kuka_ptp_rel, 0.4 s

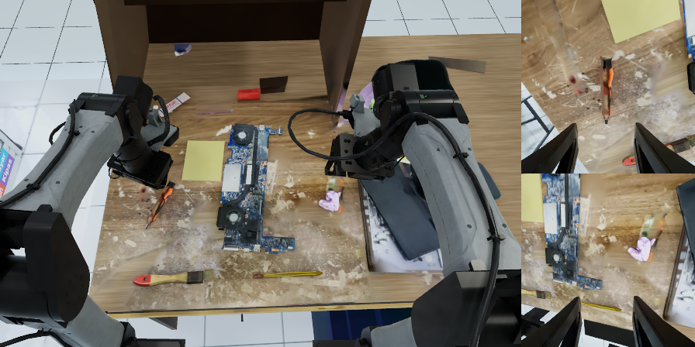R joints 2 91 85 -73 -17 2, 319 -169 196, 18 30 -94, 5 -95 -30, 46. L joints -4 100 81 -66 0 17, 334 207 123, 9 0 -100, -36 -93 -3, 49. Camera -15 -12 787, 48 -1 -88, 1 -100 1

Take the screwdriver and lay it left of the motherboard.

R: GRIP(45.9)
L: PTP_REL {A1 -0.32, A2 -8.00, A3 0.10, A4 -4.17, A5 0.90, A6 -0.73}
L: GRIP(49.6)
